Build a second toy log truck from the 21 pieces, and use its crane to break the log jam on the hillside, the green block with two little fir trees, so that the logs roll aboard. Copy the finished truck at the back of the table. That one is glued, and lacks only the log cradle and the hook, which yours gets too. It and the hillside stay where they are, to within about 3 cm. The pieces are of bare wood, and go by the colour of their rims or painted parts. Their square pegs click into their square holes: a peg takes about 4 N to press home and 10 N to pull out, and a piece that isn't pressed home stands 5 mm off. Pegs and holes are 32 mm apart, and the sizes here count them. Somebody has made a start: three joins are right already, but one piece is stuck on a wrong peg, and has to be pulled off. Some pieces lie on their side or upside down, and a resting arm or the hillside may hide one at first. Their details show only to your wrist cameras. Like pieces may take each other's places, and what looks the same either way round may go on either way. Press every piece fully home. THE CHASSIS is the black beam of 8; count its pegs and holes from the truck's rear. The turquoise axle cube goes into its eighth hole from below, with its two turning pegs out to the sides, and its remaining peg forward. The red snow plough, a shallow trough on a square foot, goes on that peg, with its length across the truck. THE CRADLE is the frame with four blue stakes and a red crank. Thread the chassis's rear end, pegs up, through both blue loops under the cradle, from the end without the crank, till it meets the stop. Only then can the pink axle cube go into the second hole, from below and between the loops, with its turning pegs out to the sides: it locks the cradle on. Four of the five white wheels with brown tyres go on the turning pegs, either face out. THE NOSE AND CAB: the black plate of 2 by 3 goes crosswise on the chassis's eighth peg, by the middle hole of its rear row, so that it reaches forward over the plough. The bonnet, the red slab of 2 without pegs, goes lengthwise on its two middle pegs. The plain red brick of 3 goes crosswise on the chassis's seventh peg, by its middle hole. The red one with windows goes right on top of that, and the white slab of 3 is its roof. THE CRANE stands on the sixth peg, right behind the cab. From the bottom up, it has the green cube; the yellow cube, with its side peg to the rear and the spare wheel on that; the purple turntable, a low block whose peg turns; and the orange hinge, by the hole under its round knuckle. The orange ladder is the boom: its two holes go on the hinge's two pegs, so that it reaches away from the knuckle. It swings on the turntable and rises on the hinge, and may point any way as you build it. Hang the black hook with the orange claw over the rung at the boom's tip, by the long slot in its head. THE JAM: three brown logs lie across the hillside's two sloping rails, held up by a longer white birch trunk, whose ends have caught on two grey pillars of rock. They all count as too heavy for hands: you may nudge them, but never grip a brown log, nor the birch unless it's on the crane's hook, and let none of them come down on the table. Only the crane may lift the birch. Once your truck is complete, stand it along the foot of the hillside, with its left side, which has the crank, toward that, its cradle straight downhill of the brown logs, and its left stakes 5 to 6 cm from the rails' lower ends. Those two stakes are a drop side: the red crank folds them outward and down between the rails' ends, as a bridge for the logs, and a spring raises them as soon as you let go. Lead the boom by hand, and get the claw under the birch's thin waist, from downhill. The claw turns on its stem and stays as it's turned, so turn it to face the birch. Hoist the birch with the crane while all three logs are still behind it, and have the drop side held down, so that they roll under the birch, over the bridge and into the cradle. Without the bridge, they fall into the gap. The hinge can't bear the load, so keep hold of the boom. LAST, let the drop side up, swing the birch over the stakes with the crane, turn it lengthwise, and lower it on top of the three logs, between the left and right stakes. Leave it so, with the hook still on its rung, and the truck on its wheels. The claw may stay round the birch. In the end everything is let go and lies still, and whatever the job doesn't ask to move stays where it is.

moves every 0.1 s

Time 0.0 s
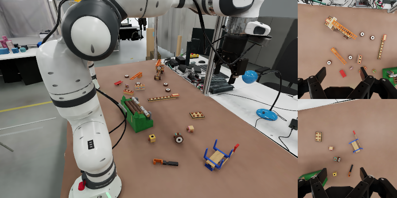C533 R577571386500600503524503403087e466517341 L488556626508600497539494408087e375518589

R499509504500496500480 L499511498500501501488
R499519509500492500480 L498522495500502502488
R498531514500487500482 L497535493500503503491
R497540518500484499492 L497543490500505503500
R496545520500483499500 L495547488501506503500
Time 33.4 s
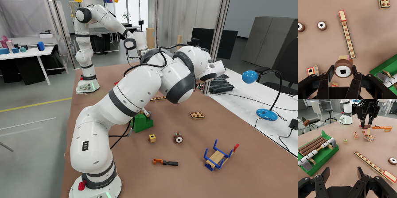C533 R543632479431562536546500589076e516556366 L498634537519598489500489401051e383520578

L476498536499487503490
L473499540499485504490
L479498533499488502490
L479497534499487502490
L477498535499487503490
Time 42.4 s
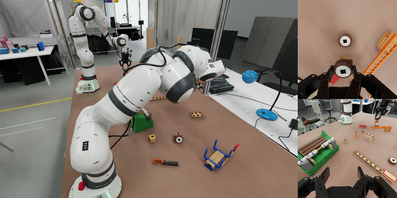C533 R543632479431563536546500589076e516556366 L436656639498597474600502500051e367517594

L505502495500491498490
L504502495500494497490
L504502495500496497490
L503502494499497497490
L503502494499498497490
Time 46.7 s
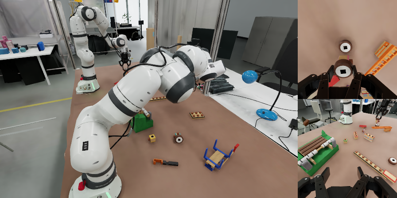C533 R543632479431563536546500589076e516556366 L435658645504597474600498509051e369518596

L503511522
L503509517
L503508515
L502508514
L502509513
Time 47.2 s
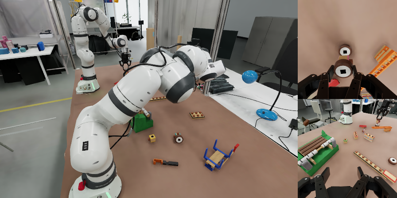C533 R543632479431563536546500589076e516556366 L435660648504597474600498508051e371519598

L502510511
L502511510
L502511509
L502510509
L502509509
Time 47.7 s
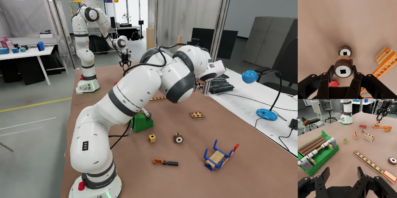C533 R543632479431563536546500589076e516556366 L435662649504596474600498508051e373519599

L502507508
L502506508
L502506508
L503505508
L502505508
L502505508
L502506508
L502506508
L502506508
L502505508
L502505508
L502505507
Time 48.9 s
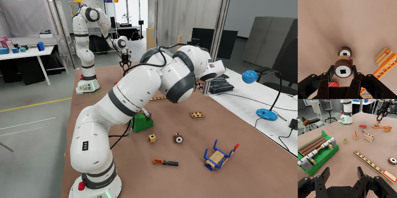C533 R543632479431563536546500589076e516556366 L435663650504596474600498509051e374520600

L502504505
L502504505
L502503504
L501502503
L501501502
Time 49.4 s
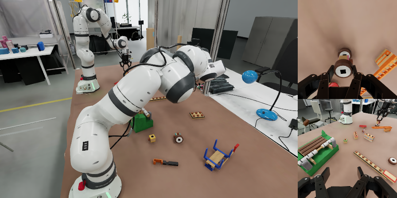C533 R543632479431563536546500589076e516556366 L435663651503596474600499509051e375520601

L501501501
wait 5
L501502501
L501504500
L500504499
L500504499
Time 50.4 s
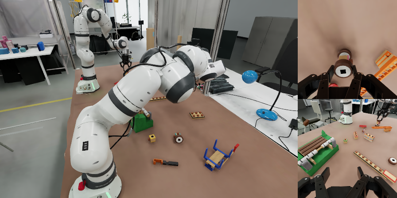C533 R543632479431563536546500589076e516556366 L435664651503596474600499509051e376520602

L500503500
L501503500
L501503500
L501504500
L501504500
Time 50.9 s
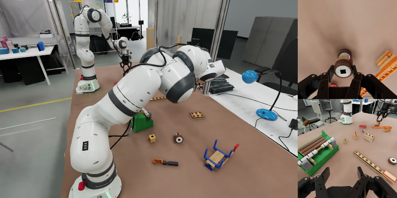C533 R543632479431563536546500589076e516556366 L435665651503596473600500508051e377521602

L501505501
L501504501
L501503501
hold
hold
L500504500
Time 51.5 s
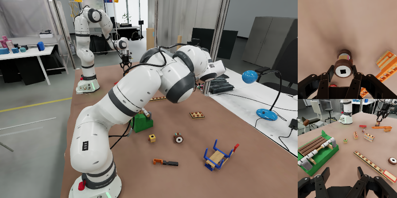C533 R543632479431563536546500589076e516556366 L436666651503596473600500508051e377521603

L498507499
L497509497500500501490
L496511496
L495513496
L494513495500499502490
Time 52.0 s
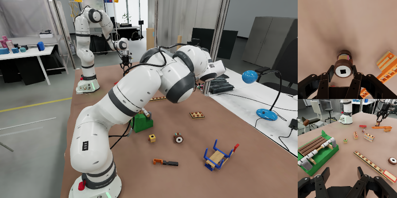C533 R543632479431563536546500589076e516556366 L436668651503596473600500509051e378521603

L494511495
L494511495
L494511495
L494511495
L494511495
L494511495
L494511495
L494511495
L494511495
L494511495
L494511495
L494511495
L494511495
L494511495
L494511495
L494508495
L494505495
L494498495
L494491495
L494482495
L494472495
L494462495
L492456495
L491464495
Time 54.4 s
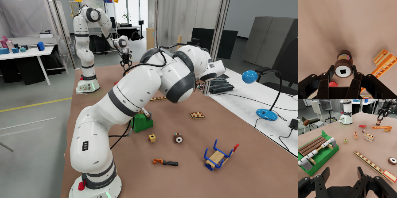C533 R543632479431563536546500589076e516556366 L437661651504596473600498509051e375520601

L490474495500500503490
L490484495499500503490
L489491494499500504490
L489493495499500504490
L489493495500500504490
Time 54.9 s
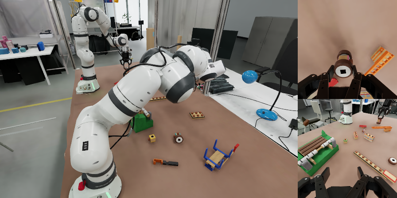C533 R543632479431563536546500589076e516556366 L437657651504596473600498509051e372519599

L490493496500500504490
L490493496500500504490
L490493495500499504490
L490493495500499504490
L490493495500499504490
L490493496500500504490
L490493496500500504490
L492493496
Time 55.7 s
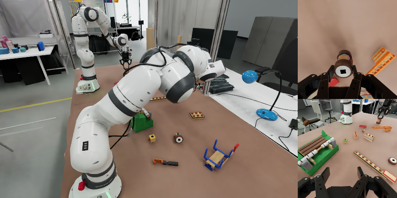C533 R543632479431563536546500589076e516556366 L436657651503596473600499509051e372519599

L493493496
L493493496
L493493496
L495494497
L496495498
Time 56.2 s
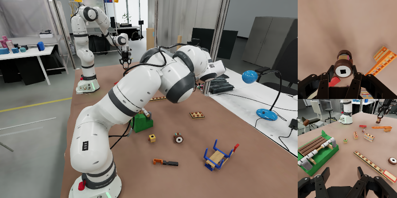C533 R543632479431563536546500589076e516556366 L435656650501596473600501509051e371519598

L497498498
L497500498
L497502498
L497502499
L498502499
L498501499
L498501499
L498501499
L498501499
L498501499
L498501499
hold
